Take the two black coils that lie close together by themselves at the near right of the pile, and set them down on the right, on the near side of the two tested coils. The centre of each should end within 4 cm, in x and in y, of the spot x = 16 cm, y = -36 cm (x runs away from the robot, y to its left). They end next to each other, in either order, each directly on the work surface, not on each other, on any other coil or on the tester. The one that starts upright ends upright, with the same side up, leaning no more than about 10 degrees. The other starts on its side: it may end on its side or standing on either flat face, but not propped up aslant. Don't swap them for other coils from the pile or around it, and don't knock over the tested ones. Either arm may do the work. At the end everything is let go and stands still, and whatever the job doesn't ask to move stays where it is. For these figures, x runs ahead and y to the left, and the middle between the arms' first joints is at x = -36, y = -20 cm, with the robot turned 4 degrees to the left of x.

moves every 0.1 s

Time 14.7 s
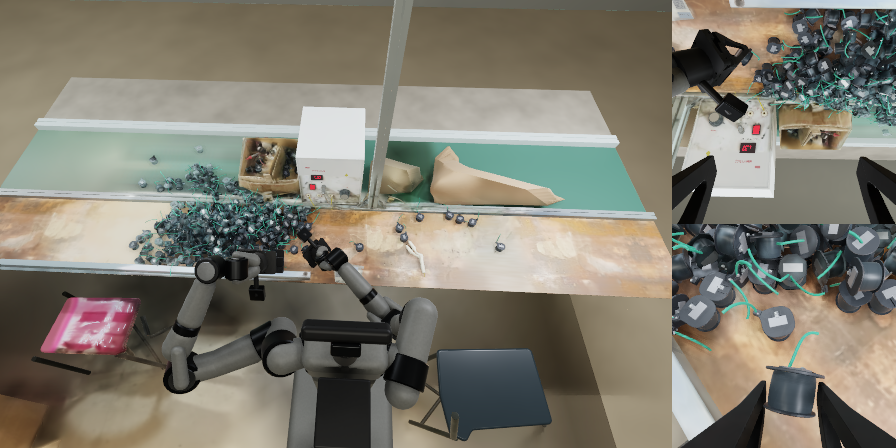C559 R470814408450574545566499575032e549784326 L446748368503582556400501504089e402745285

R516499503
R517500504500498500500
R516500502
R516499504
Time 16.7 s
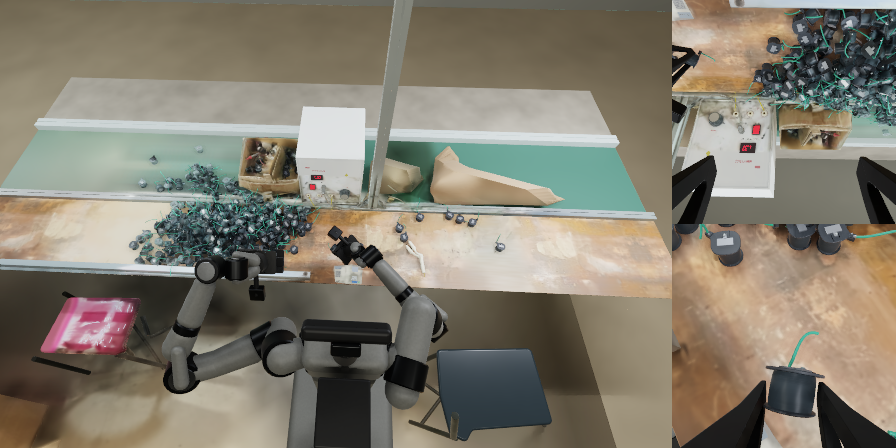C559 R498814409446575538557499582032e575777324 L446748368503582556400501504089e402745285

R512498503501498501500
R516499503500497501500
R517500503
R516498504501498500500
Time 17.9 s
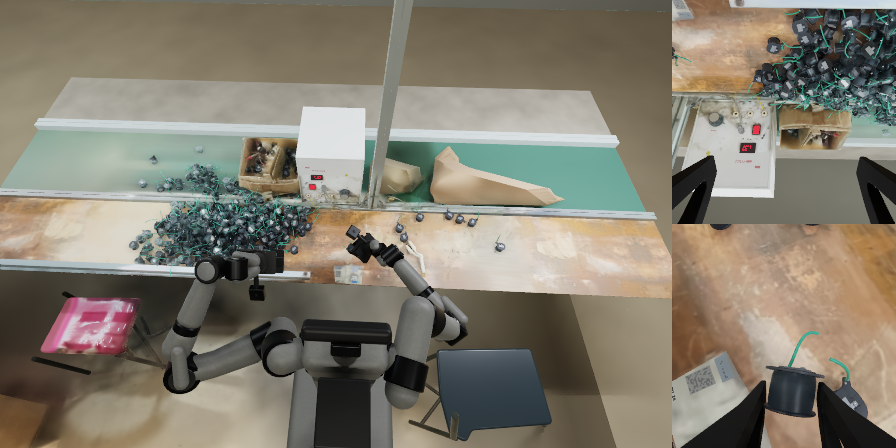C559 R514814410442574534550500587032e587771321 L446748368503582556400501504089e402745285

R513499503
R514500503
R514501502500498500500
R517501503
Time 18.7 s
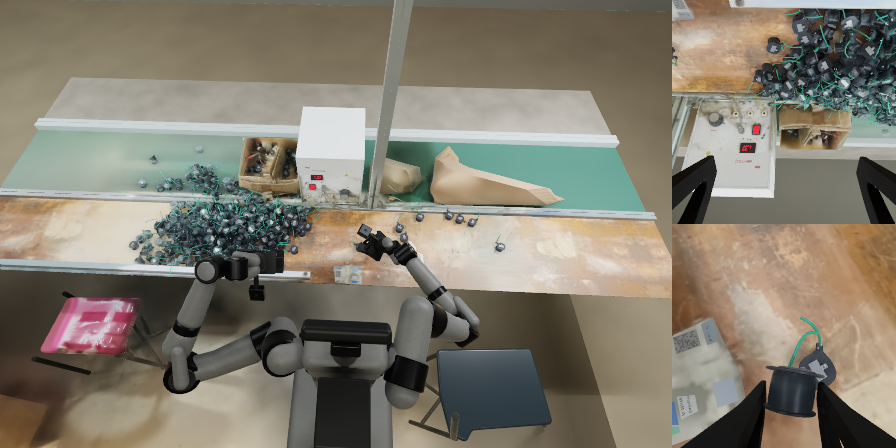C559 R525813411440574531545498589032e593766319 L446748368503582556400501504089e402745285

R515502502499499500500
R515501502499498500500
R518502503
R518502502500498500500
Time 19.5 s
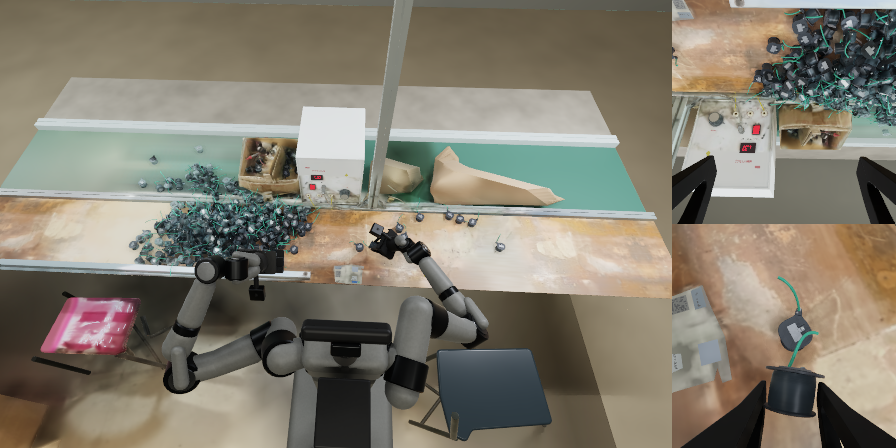C559 R535813412439574529541498591032e598762317 L446748368503582556400501504089e402745285

R515503501e506492500
R519503502
R519500503500499499500
R517500504
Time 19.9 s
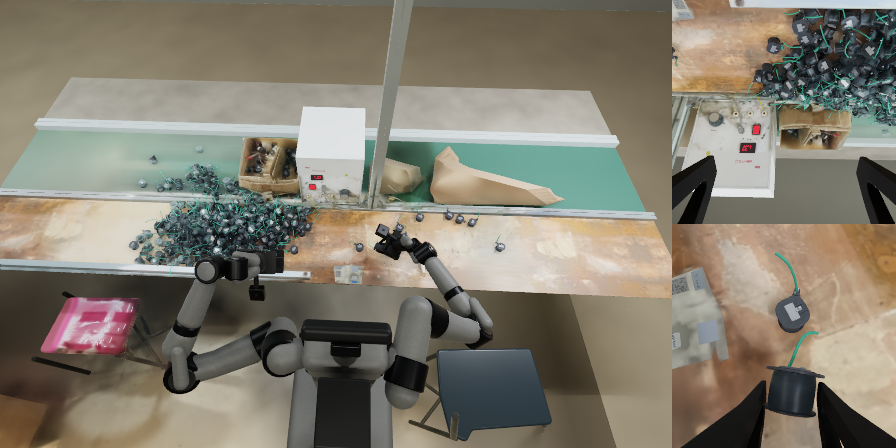C559 R541814412438574526539499592032e600760316 L446748368503582556400501504089e402745285

R518501504500498500500
R514500503
R514501502
R514501502
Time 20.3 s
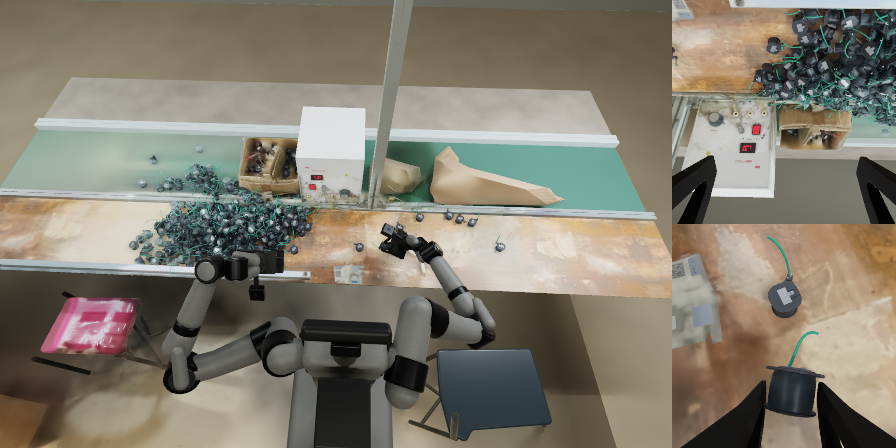C559 R546814412438574526537499593032e601758315 L446748368503582556400501504089e402745285

R518503502500499500500
R518505502
R518505502500499500500
R517505501
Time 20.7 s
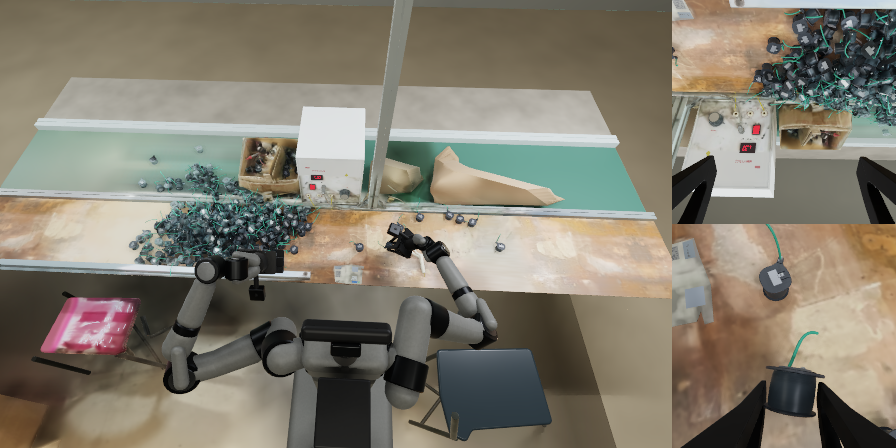C559 R552814413437574525536499593032e602757315 L446748368503582556400501504089e402745285

R513504501
R510508500
R509511500
R511514501
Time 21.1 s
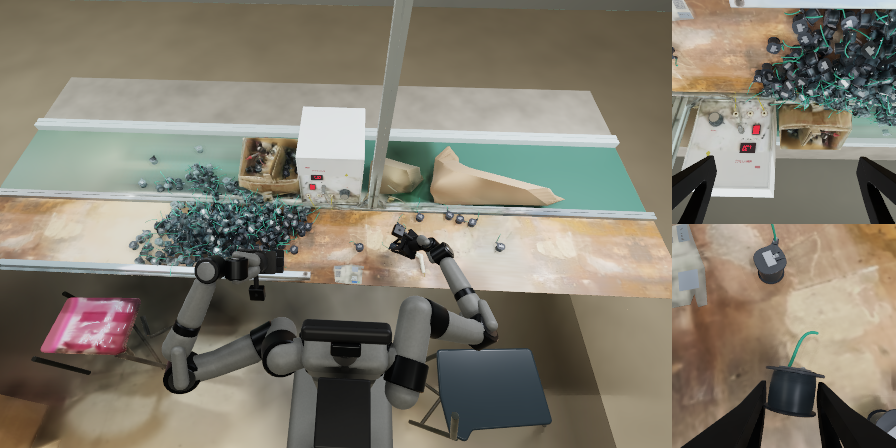C559 R556817413438574525536499593032e602757315 L446748368503582556400501504089e402745285

R510513501
R506509501
R503509501
R502510501
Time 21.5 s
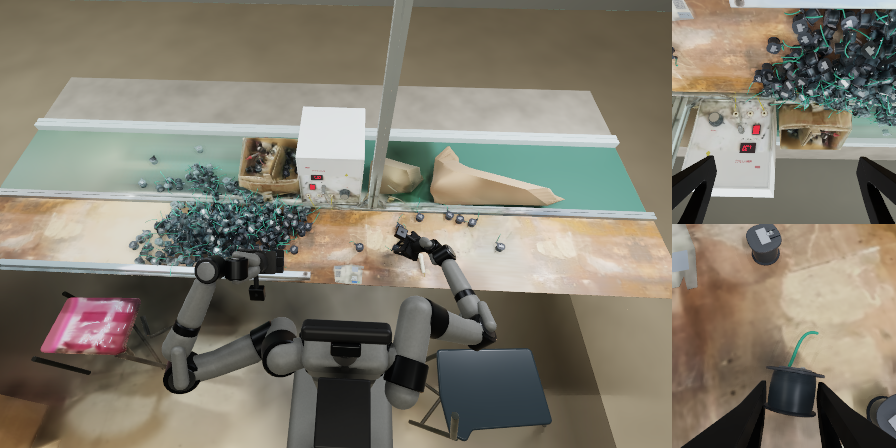C559 R559821413438574525536499593032e601759315 L446748368503582556400501504089e402745285

R500510500
R500510500
R500509500
R500509499
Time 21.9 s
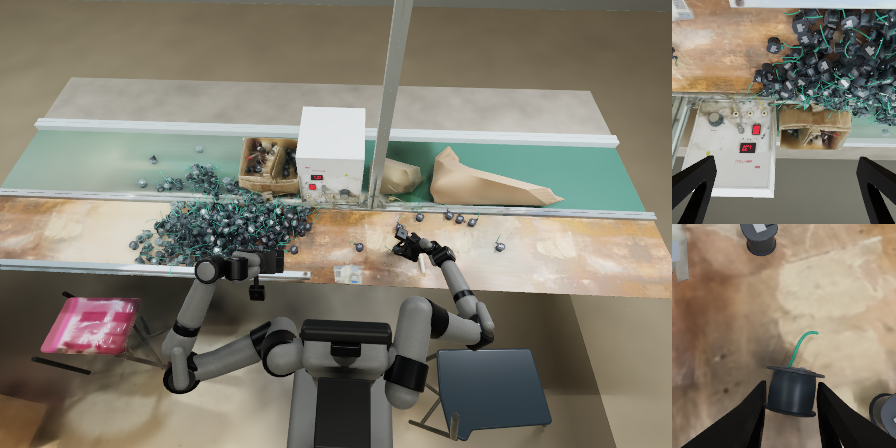C559 R559824414438574525536498593032e600760315 L446748368503582556400501504089e402745285

R499508499
R499508499
R499508499
R499508499
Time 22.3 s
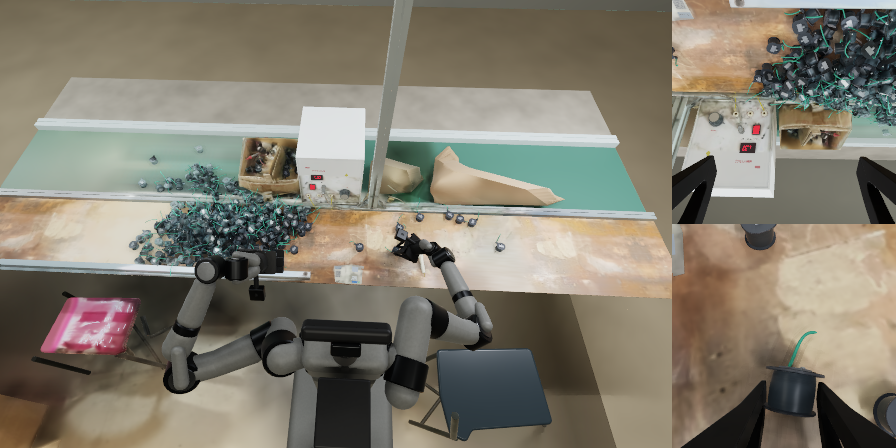C559 R560826414438574526536498593032e599761315 L446748368503582556400501504089e402745285

R499508499
R499507499
R498506499
R498507499
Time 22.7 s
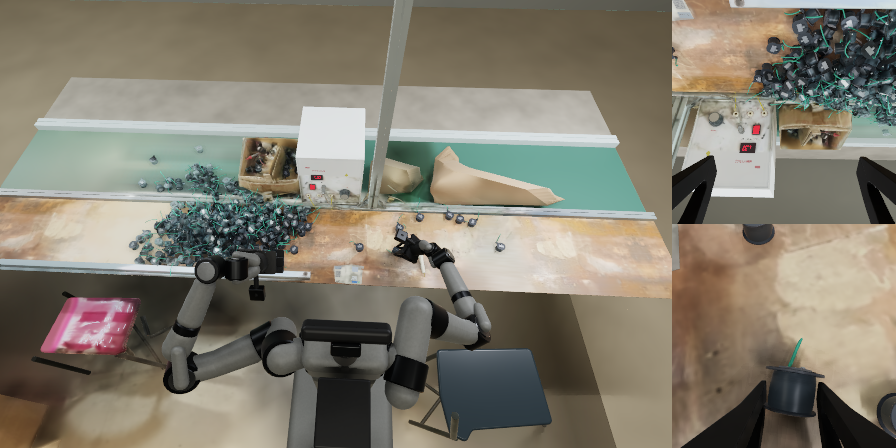C559 R560827414438574526536498593032e599762315 L446748368503582556400501504089e402745285

R499508498
R499508498
R499508499
R498506499
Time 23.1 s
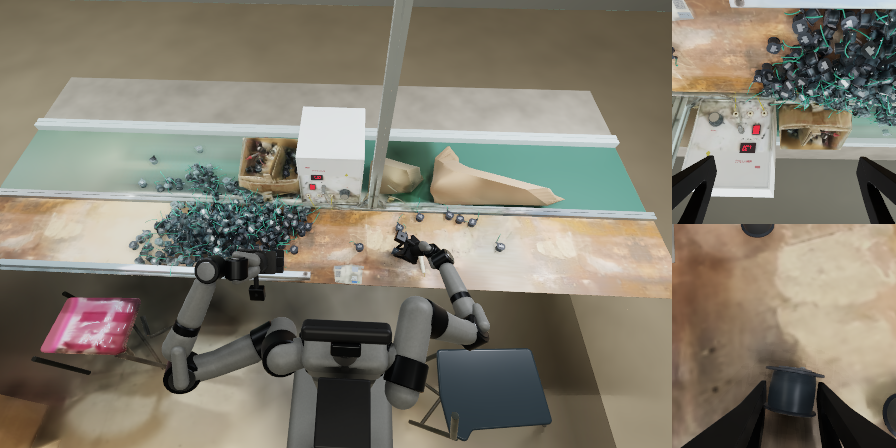C559 R560829414438574526536498593032e598763316 L446748368503582556400501504089e402745285

R498504499499499500515
R498503499500499500515
R499503499500499500511
R500502500
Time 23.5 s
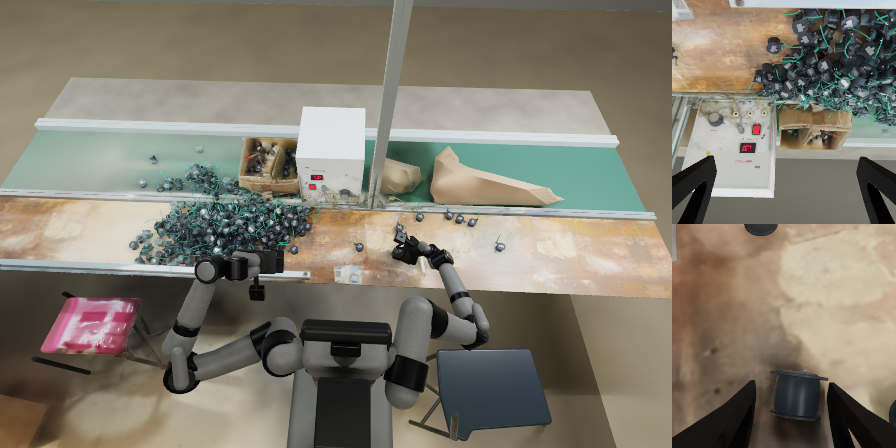C559 R559830413438574525536499593045e598763316 L446748368503582556400501504089e402745285

hold
hold
hold
hold
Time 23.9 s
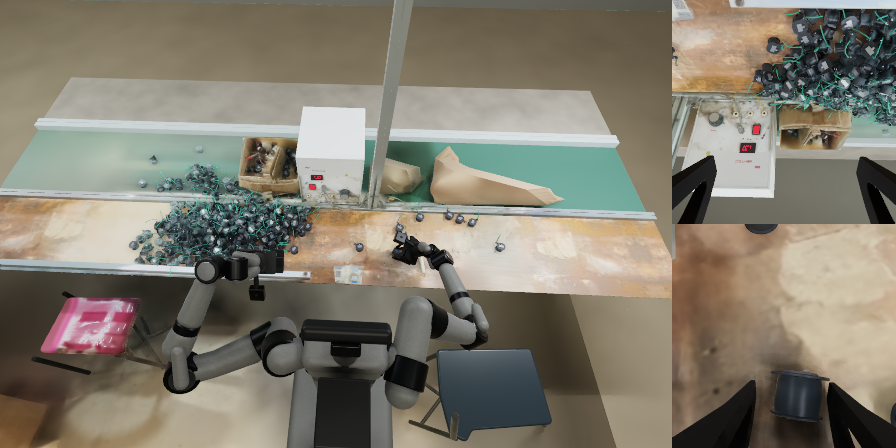C559 R559830413438574525535499594045e598763316 L446748368503582556400501504089e402745285

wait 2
R500495500
R500490500
R500485500
R501484499
R503483500
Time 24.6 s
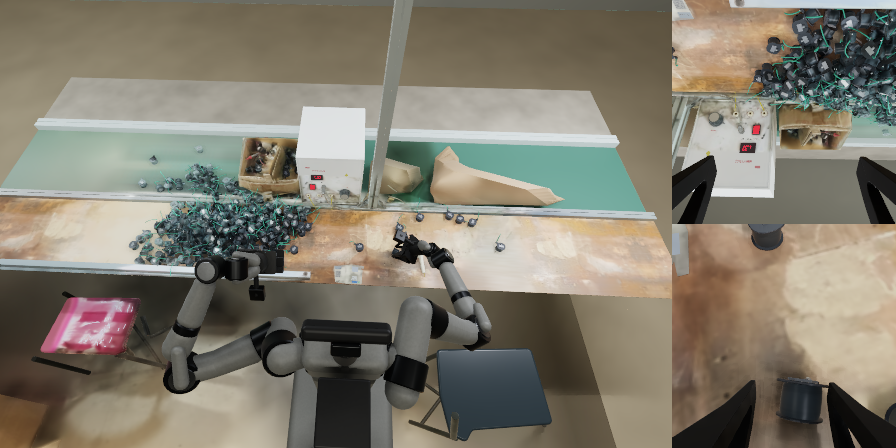C559 R558826413437574524535499594045e599761315 L446748368503582556400501504089e402745285

R503482501
R503482501
R503488501
R499489500
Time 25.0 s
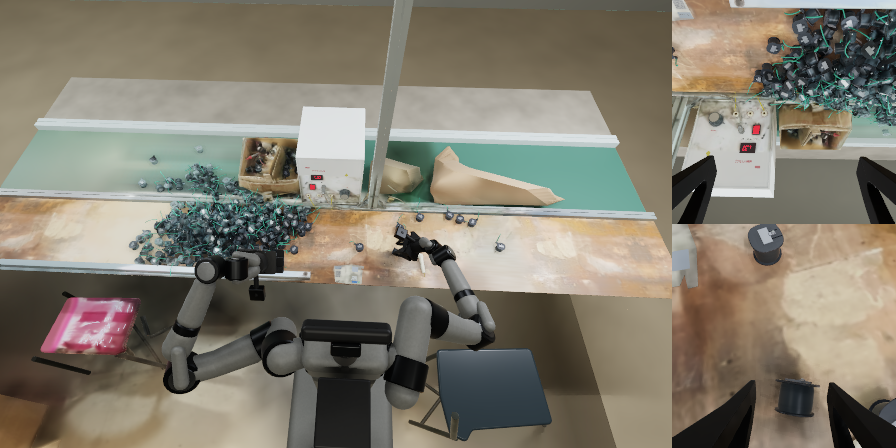C559 R558821413437574524535499594045e601759315 L446748368503582556400501504089e402745285

R496487499
R494484500
R495484501500499499500
R495485500
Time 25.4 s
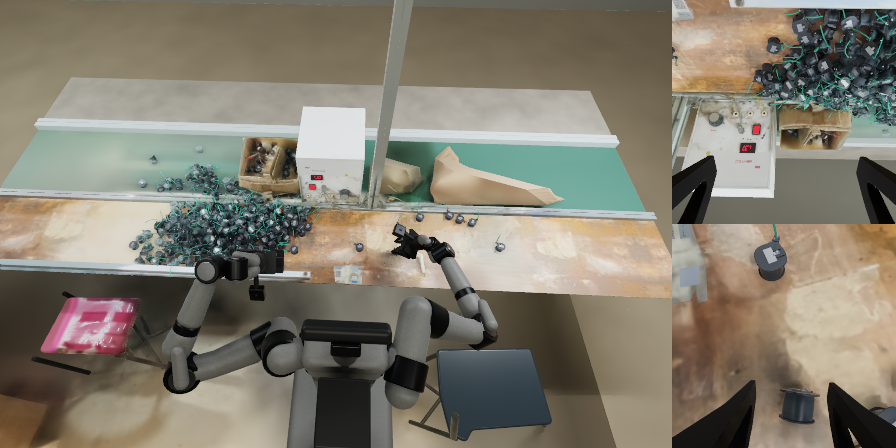C559 R556816413437574524534499594045e602757315 L446748368503582556400501504089e402745285

R494483500
R491488499
R489492499
R486494498499500499500
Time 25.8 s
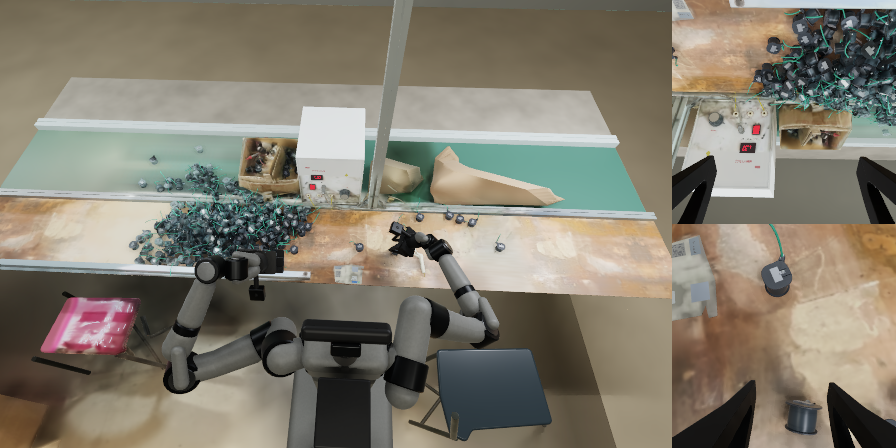C559 R553812413438575522533500594045e602756316 L446748368503582556400501504089e402745285

R485492499
R485490501501499499500
R485491501
R489494501
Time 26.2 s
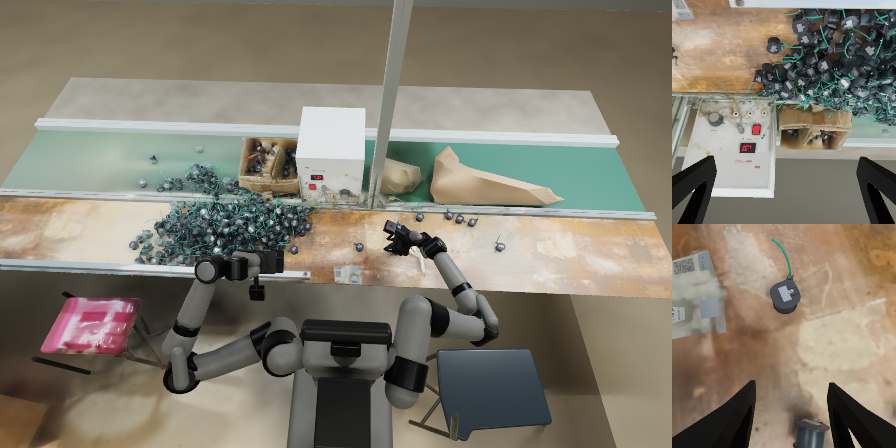C559 R547810412438575522532500595045e602755317 L446748368503582556400501504089e402745285

R488496501
R486497501
R482496500500499500500
R483495500
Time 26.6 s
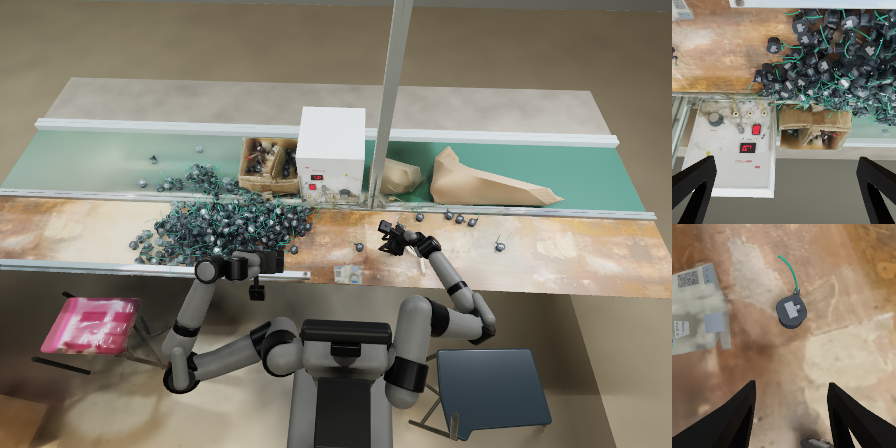C559 R542809412438576521532500595045e600756318 L446748368503582556400501504089e402745285

R484495501
R484496501501499499500
R487497500
R487496501
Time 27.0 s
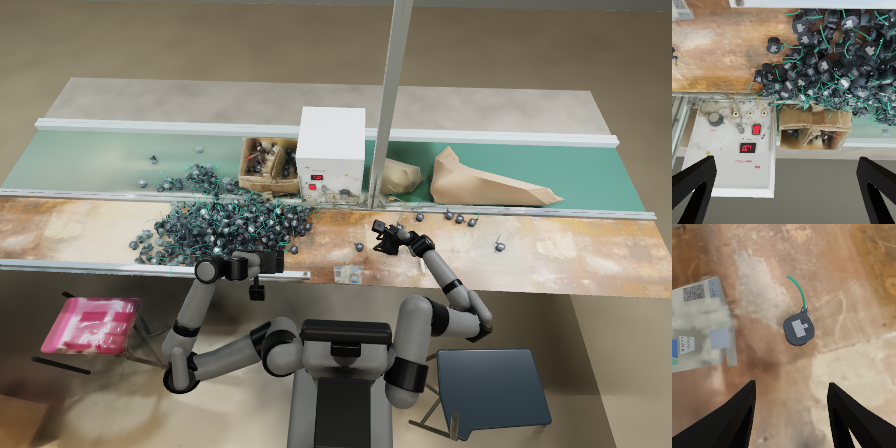C559 R537809412438576520531500595045e599757320 L446748368503582556400501504089e402745285

R486497501
R483498500501499499500
R482497500
R484497501
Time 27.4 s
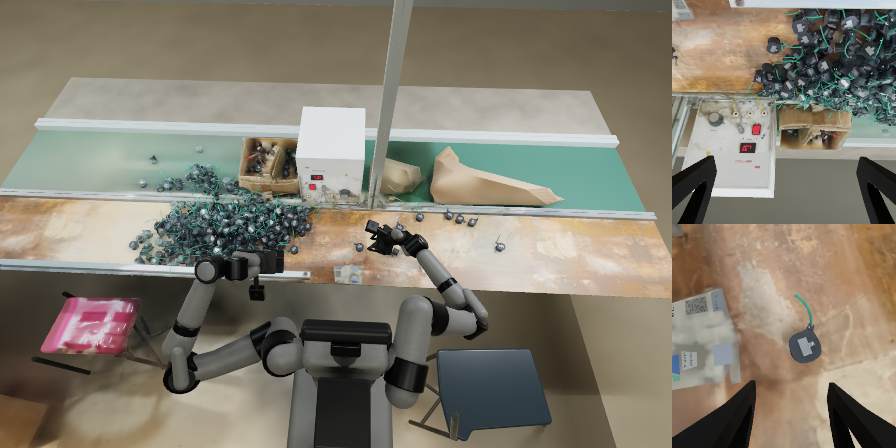C559 R531809412439577520530500595045e597758322 L446748368503582556400501504089e402745285

R484496501
R487498500
R487497501500499499505
R486497501500499499505
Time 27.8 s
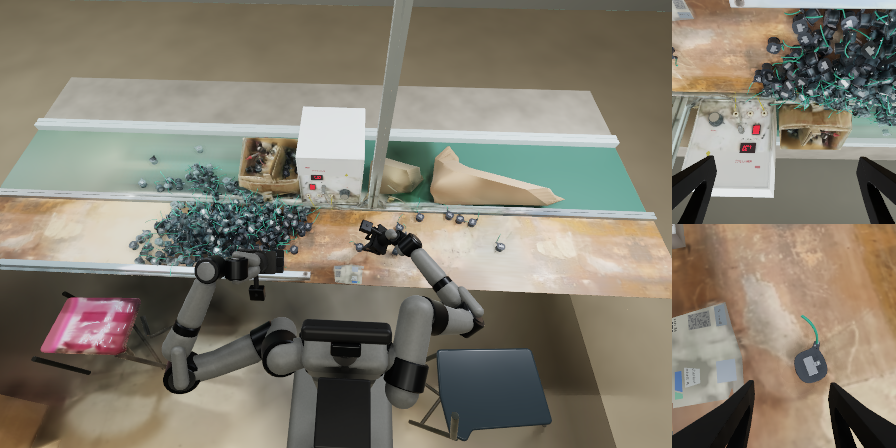C559 R526808412439577519529499596048e595759324 L446748368503582556400501504089e402745285

R484497501
R485499500
R486500500500500499500
R485499501
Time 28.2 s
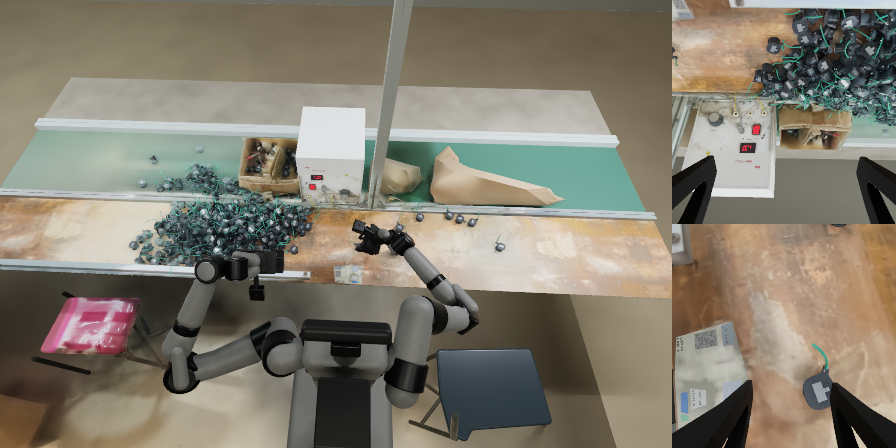C559 R519808412439577518528500596049e592760327 L446748368503582556400501504089e402745285

R490499502
R489499501501500499500
R488500501
R485499500
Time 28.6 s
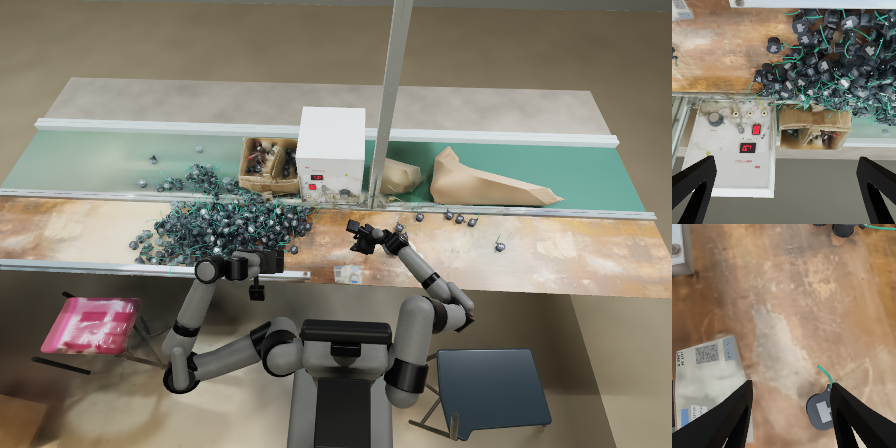C559 R514808412439577518527499596049e589761329 L446748368503582556400501504089e402745285

R485499501500500499500
R487500501e492497509
R486499501
R489498501500500499500
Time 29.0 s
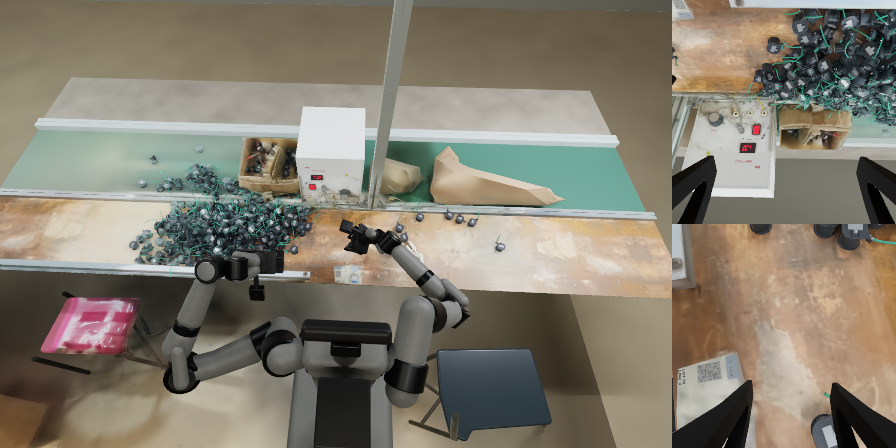C559 R509808412440578517526499596049e586761332 L446748368503582556400501504089e402745285

R488498501
R487499501
R485499501500500499500
R485500500
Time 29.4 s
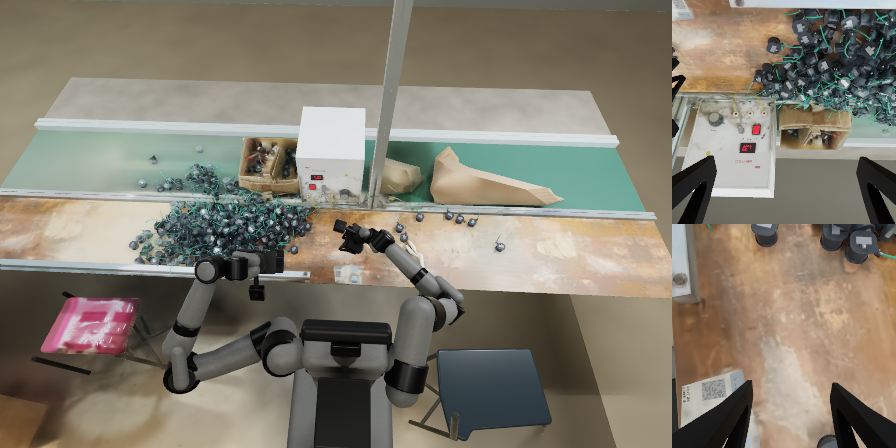C559 R503808412440579516526500597049e583761334 L446748368503582556400501504089e402745285

R486499501501499499500
R486499501
R489499501
R489499500
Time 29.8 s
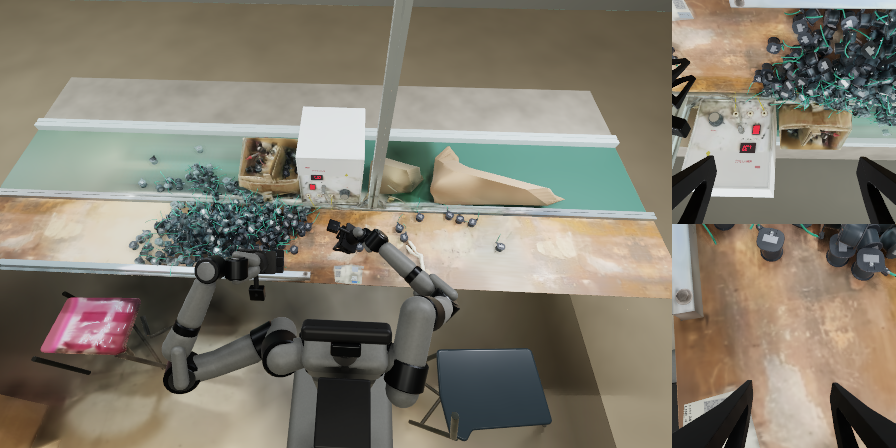C559 R498808412440579516524499597049e579762336 L446748368503582556400501504089e402745285

R488500501500500499500
R486500500
R485499500
R485499501500500499500
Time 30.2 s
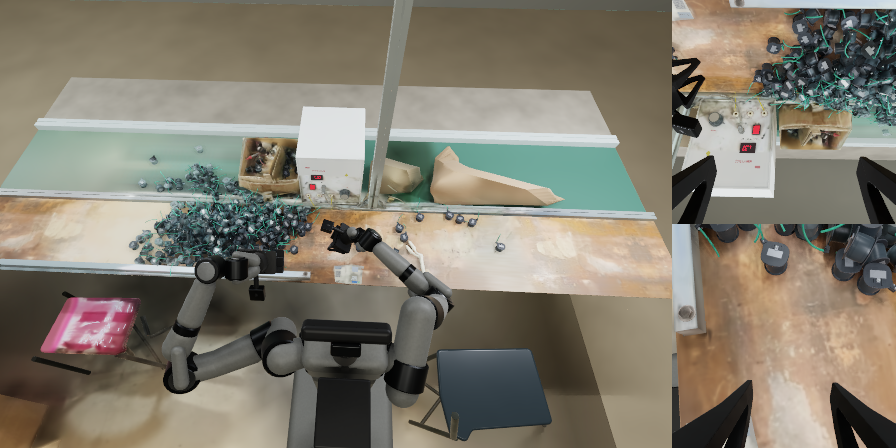C559 R492808412440579515524500597049e576762338 L446748368503582556400501504089e402745285

R485500501
R489499501
R488498500
R488501500500500499500
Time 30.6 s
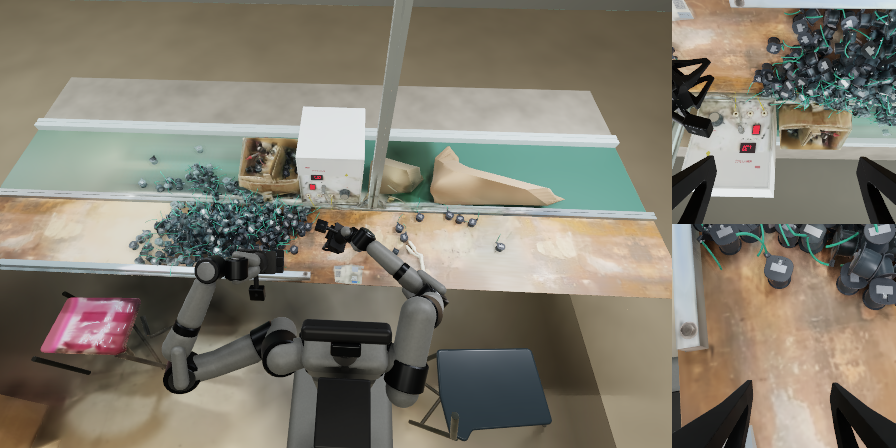C559 R487808412441579514523500597049e572763340 L446748368503582556400501504089e402745285

R486501500
R485500501501499499500
R486499501
R485500500
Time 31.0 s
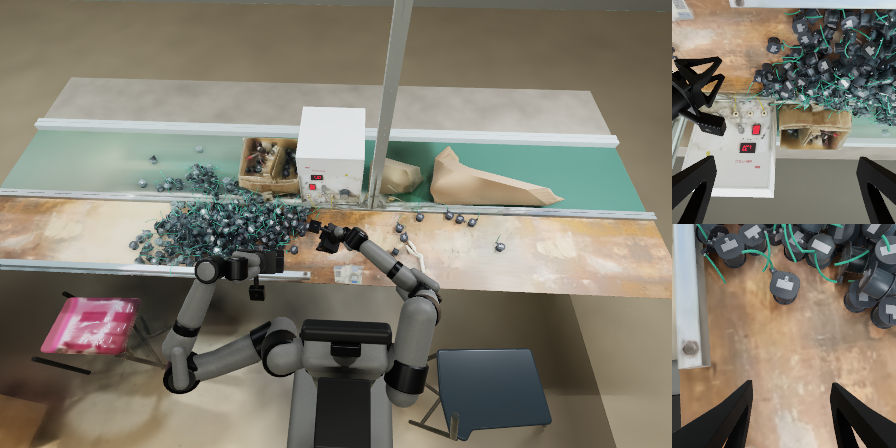C559 R481809412441580513522500598049e567763342 L446748368503582556400501504089e402745285

R489500501
R489501501
R488502501500500498500
R486503500
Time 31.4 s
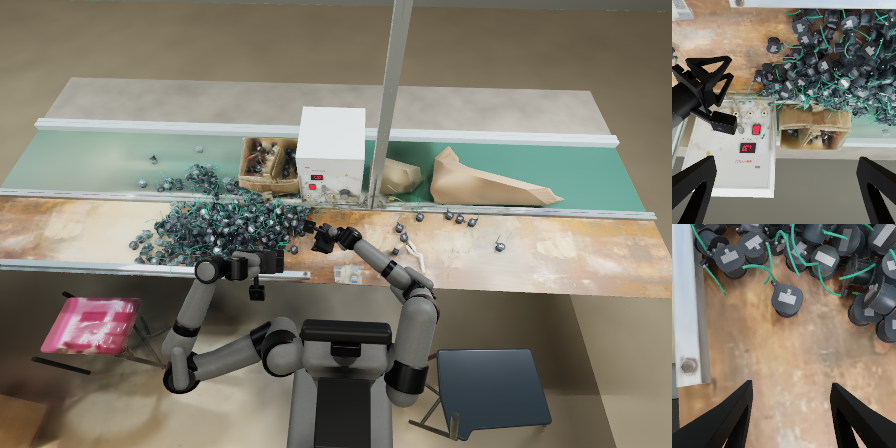C559 R476810412442580513521500598049e563763344 L446748368503582556400501504089e402745285

R485501500
R486501501
R487502501
R489502500
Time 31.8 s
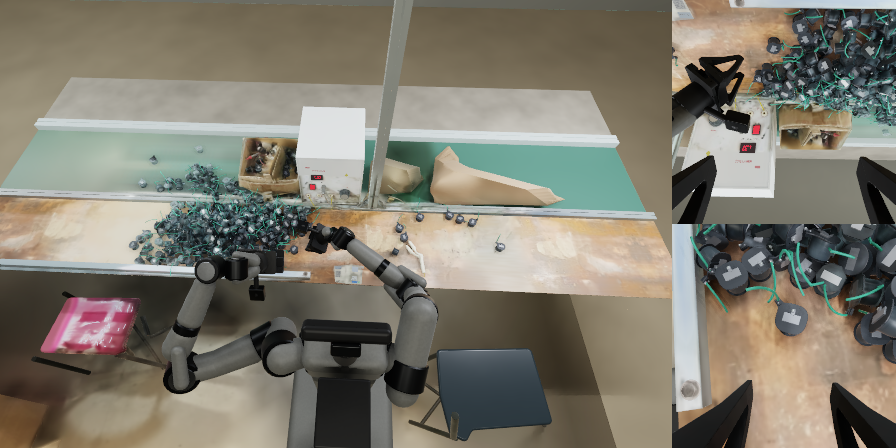C559 R470810412442580513521500598049e558763345 L446748368503582556400501504089e402745285

R491504501
R492506501
R493506501
R493504500
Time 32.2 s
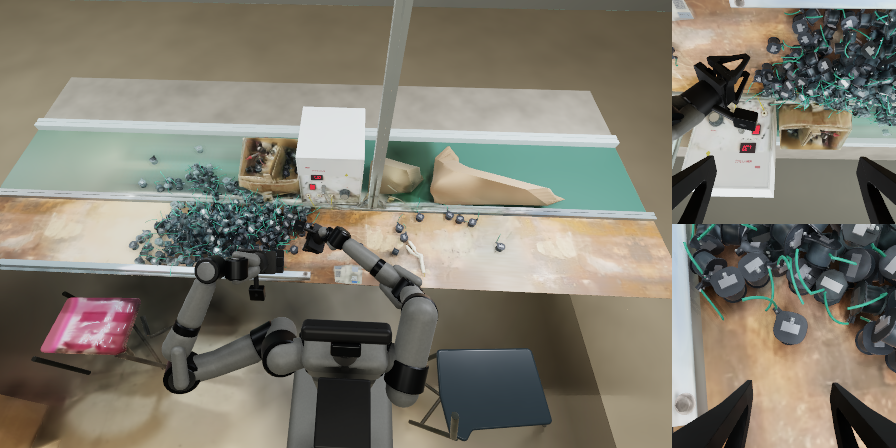C559 R468812413442581513522500598049e555763346 L446748368503582556400501504089e402745285

R494504500
R495505500
R495505500
R495504499
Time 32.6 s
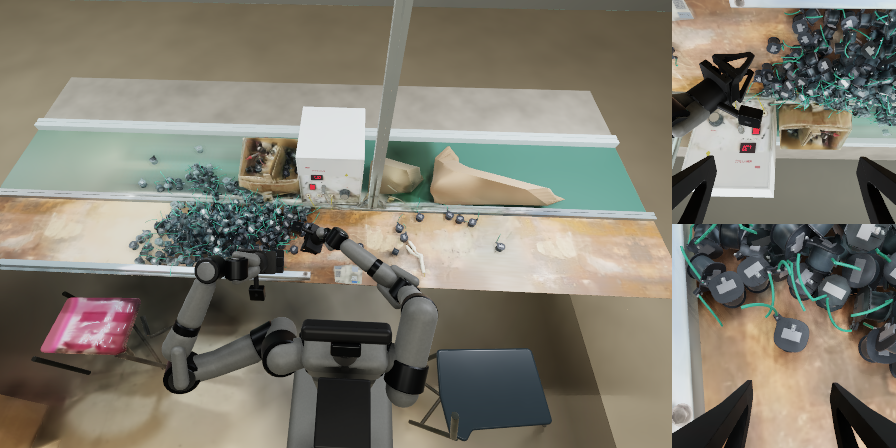C559 R466813413442581513522500598049e553763346 L446748368503582556400501504089e402745285

R495504499
R495503500
R496504500
R496503500
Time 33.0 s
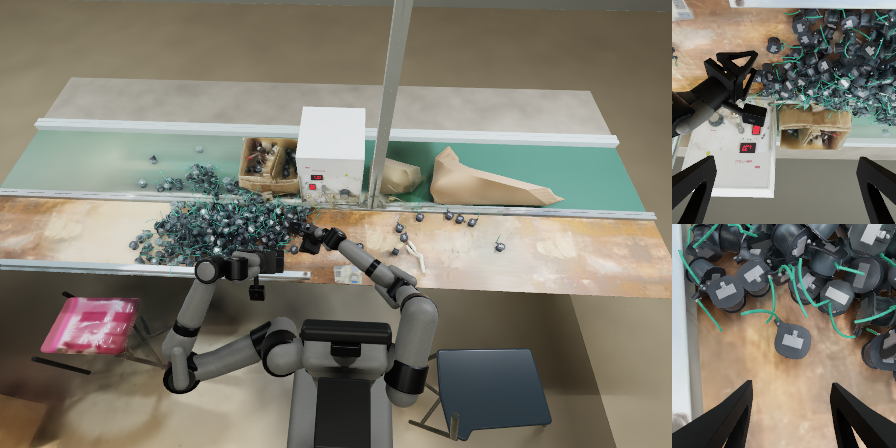C559 R464814413442581513522500598049e552763346 L446748368503582556400501504089e402745285

R497504500
R497505500
R497505500
R497505500
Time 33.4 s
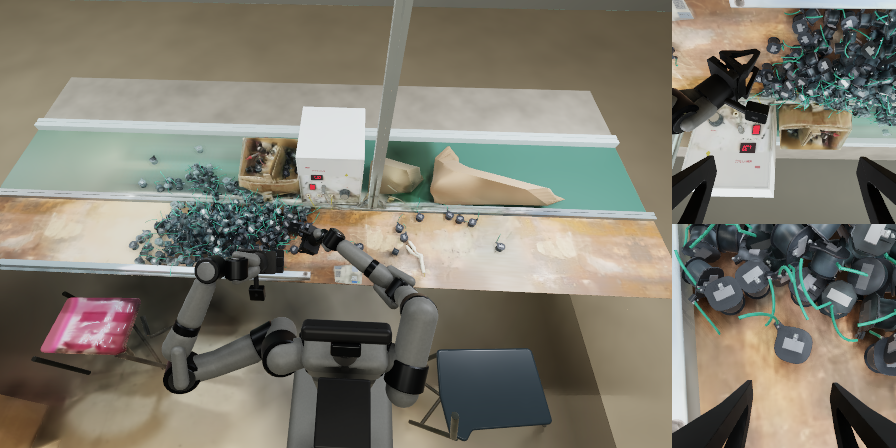C559 R463816414442581513522500598049e550764346 L446748368503582556400501504089e402745285

R497505500
R498504500
R499503500
hold
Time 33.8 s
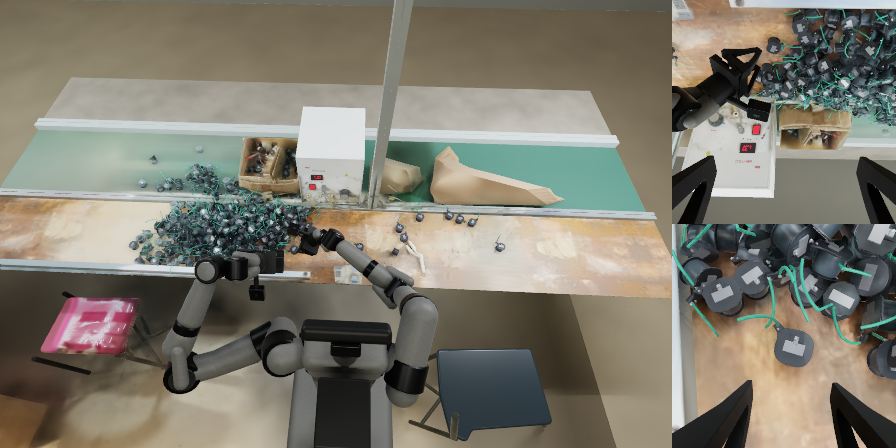C559 R462817414442581513521500598049e550764346 L446748368503582556400501504089e402745285

hold
hold
hold
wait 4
R497504501500499499500
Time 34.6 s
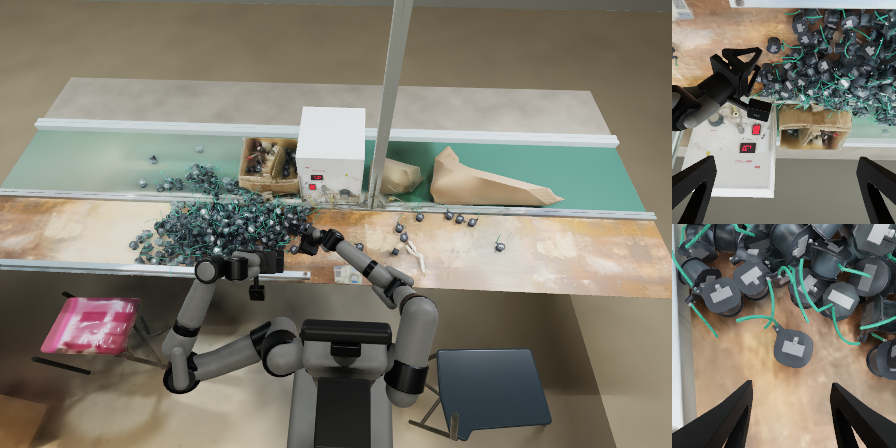C559 R462817414443581513522499598049e549764346 L446748368503582556400501504089e402745285

R495508502
R493510501
R491509502
R491511502
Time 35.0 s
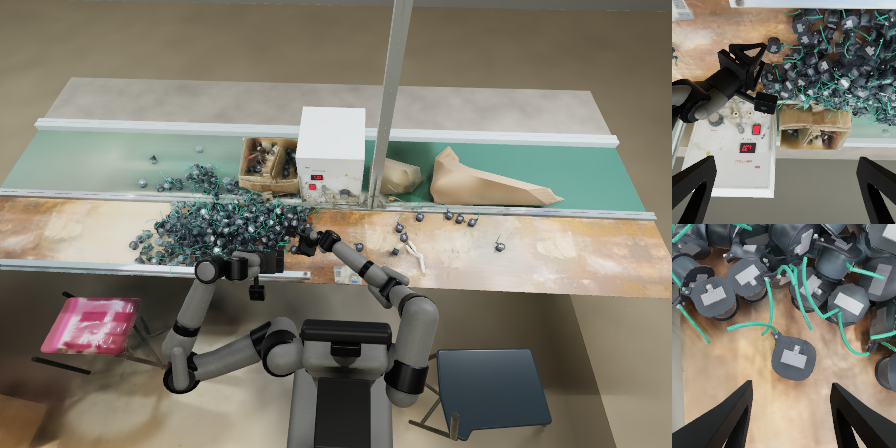C559 R459822414443581513520499598049e545764346 L446748368503582556400501504089e402745285

R492512502
R494508503
R492507502
R491508503
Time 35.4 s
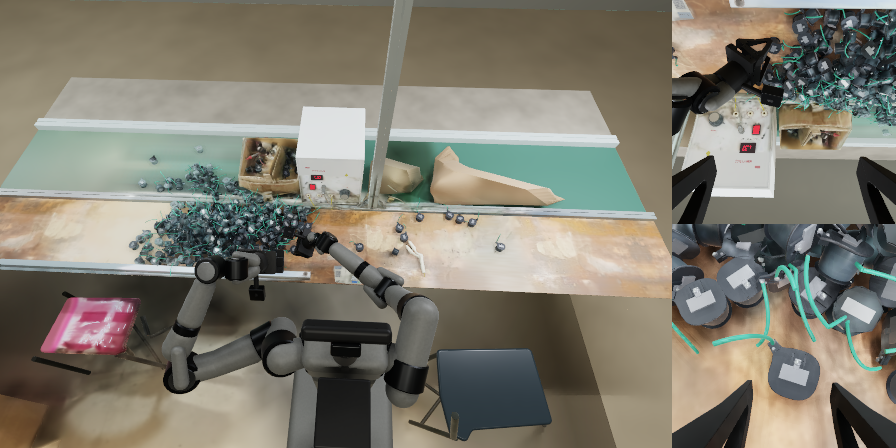C559 R457826415444582513520499598049e541764346 L446748368503582556400501504089e402745285

R491510502
R492508502
R493506502
R495503502500500501494
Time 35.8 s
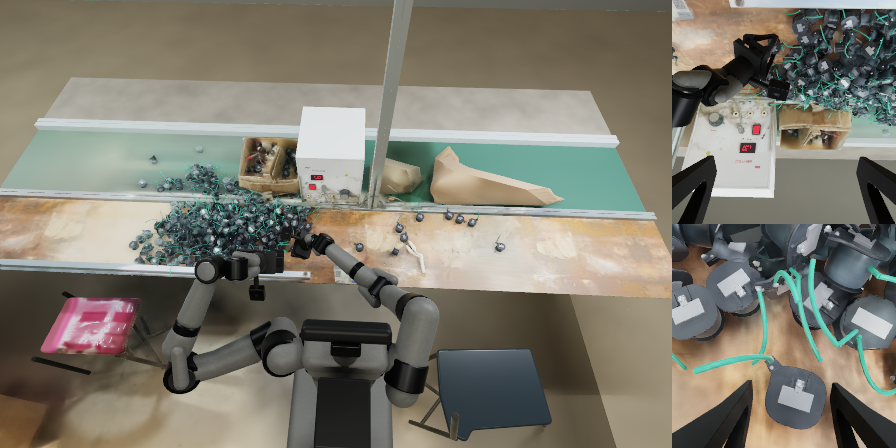C559 R454830416443581513520499598048e537763347 L446748368503582556400501504089e402745285

R497501501500500501494
R500500501500500500488
R500499501500501500488
R500499502500501500488
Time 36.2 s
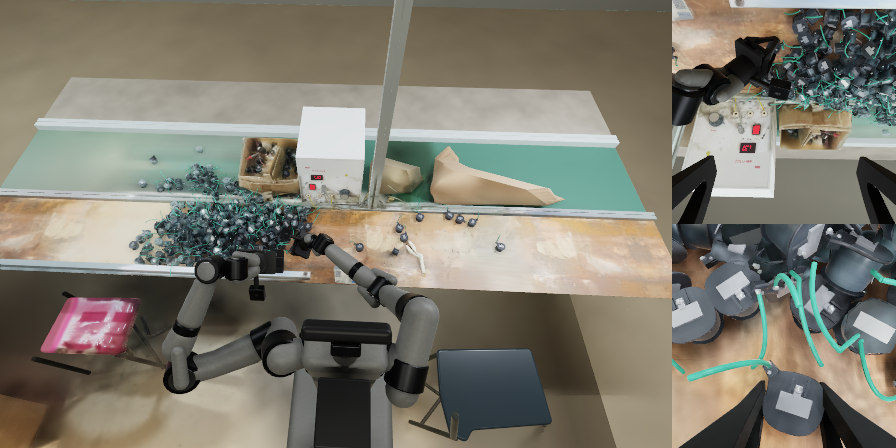C559 R453830416443581513520499598032e536763347 L446748368503582556400501504089e402745285

R500499501500500500488
R500499501500500500488
R501499501500500500494
R501499501500500500494
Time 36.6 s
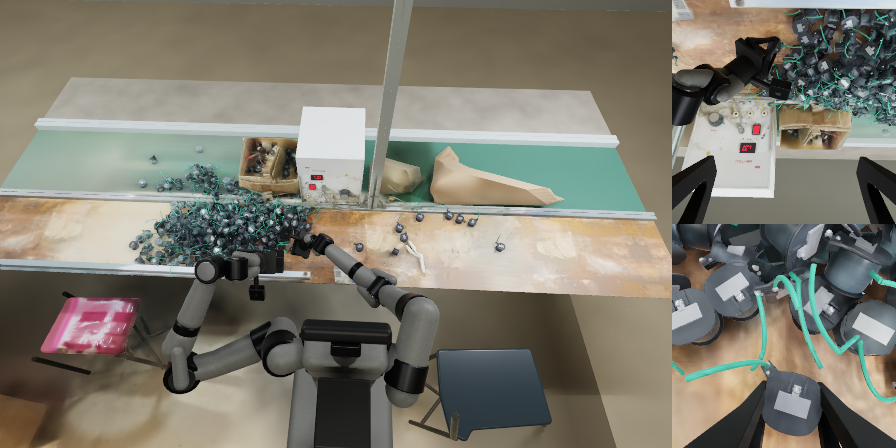C559 R453830416443581513520499598031e536763347 L446748368503582556400501504089e402745285

R501495501500500500494
R501492501500500500504
R499487500
R501486499
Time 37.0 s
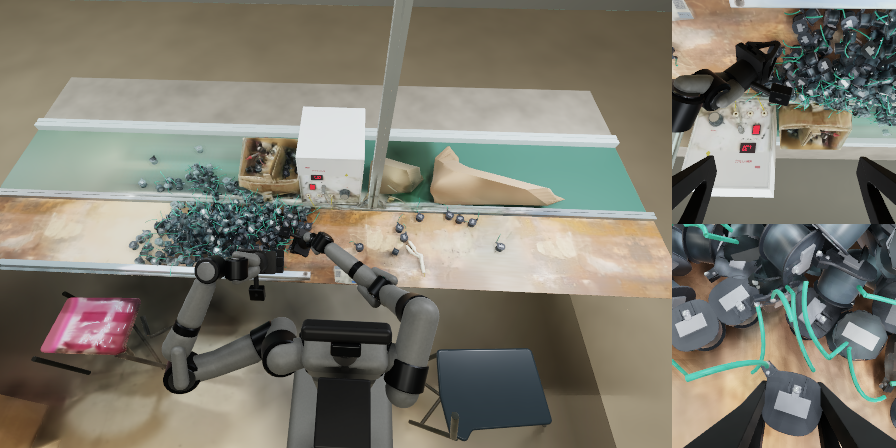C559 R453826416443581514521498598031e537763347 L446748368503582556400501504089e402745285

R501485499
R501485499
R501491499
R503491499
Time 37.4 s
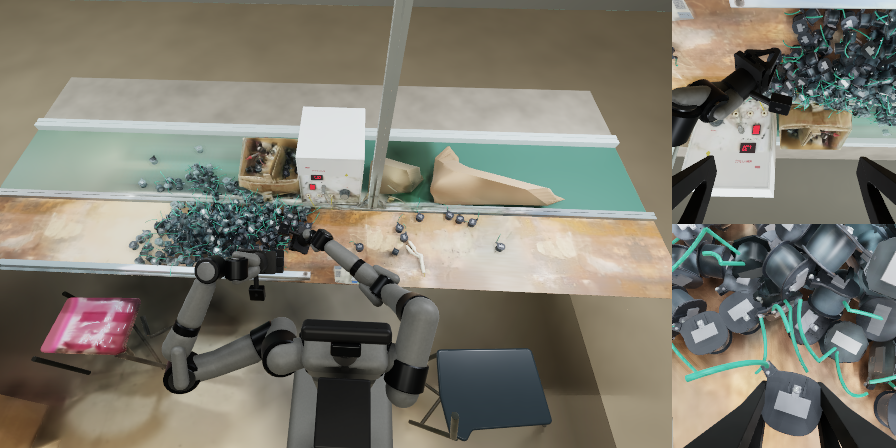C559 R453821416443581514521498598031e539762347 L446748368503582556400501504089e402745285

R505489498
R504485499
R503484499
R503490499
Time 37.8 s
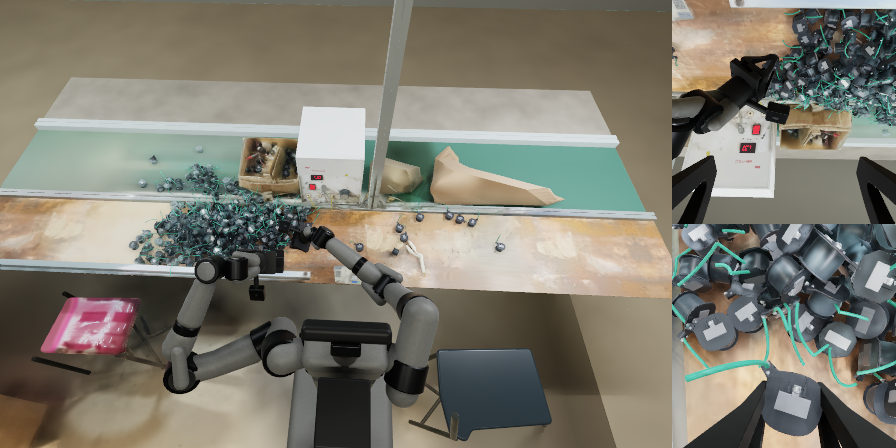C559 R454816416443581514521498598031e541761348 L446748368503582556400501504089e402745285

R504493499
R504493498
R503494498
R501497499
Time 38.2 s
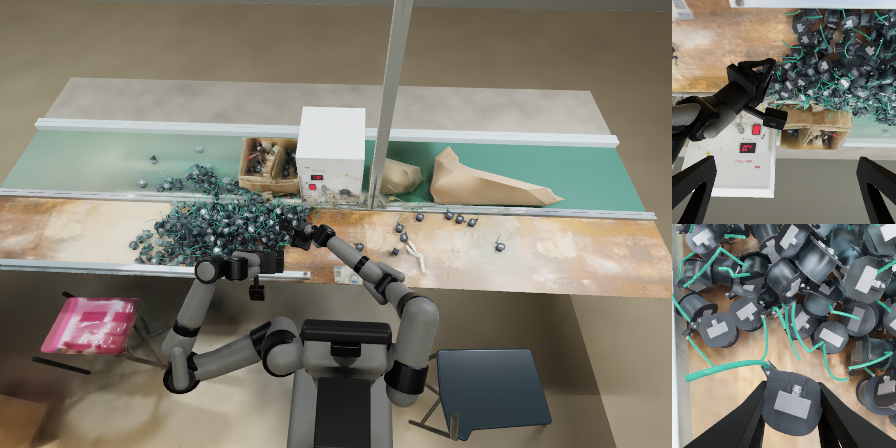C559 R455813417443581514521498598031e542761348 L446748368503582556400501504089e402745285

R501501498
R501501498
R501501498
R501501498
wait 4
R505500500
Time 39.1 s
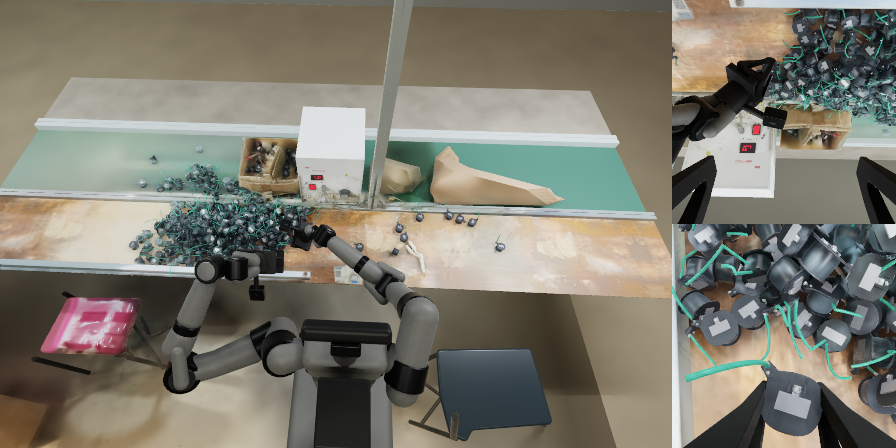C559 R455813416443581513520499598031e543761348 L446748368503582556400501504089e402745285

R510499501
R515500503
R516501503
R516500503
